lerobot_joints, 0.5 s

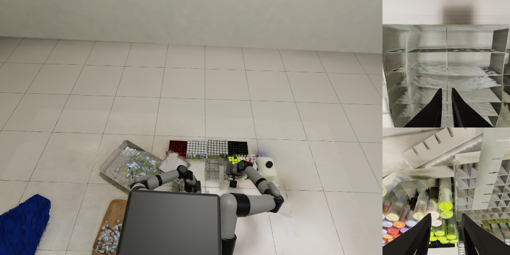R joints -35 55 -55 -87 -84 -38 -31, 438 -284 109, 26 -2 -97, 10 99 1, 35. L joints -29 16 -66 -76 -59 -35 -70, 309 -23 39, -20 0 -98, -3 100 0, 11. Camera -159 -18 1471, 57 2 -82, 5 -100 2
{"right_j1.pos": -35.3, "right_j2.pos": 54.6, "right_j3.pos": -54.6, "right_j4.pos": -87.1, "right_j5.pos": -84.3, "right_j6.pos": -38.1, "right_j7.pos": -30.8, "right_grip.pos": 39, "left_j1.pos": -28.8, "left_j2.pos": 16.4, "left_j3.pos": -65.6, "left_j4.pos": -76.0, "left_j5.pos": -58.6, "left_j6.pos": -35.2, "left_j7.pos": -69.8, "left_grip.pos": 13}

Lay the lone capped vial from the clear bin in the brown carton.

{"right_j1.pos": -35.3, "right_j2.pos": 54.6, "right_j3.pos": -54.6, "right_j4.pos": -87.1, "right_j5.pos": -84.3, "right_j6.pos": -38.1, "right_j7.pos": -30.8, "right_grip.pos": 39, "left_j1.pos": -30.5, "left_j2.pos": 21.8, "left_j3.pos": -67.1, "left_j4.pos": -86.0, "left_j5.pos": -54.4, "left_j6.pos": -28.4, "left_j7.pos": -72.9, "left_grip.pos": 16}
